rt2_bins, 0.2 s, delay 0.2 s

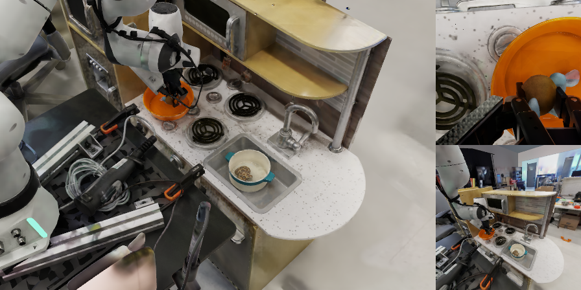R 531 245 139, 1 5 -100, 0 100 5, 32. Camera 7 -624 1136, 40 49 -77, 78 -63 0

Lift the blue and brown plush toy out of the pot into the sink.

0 128 128 128 129 128 128 121
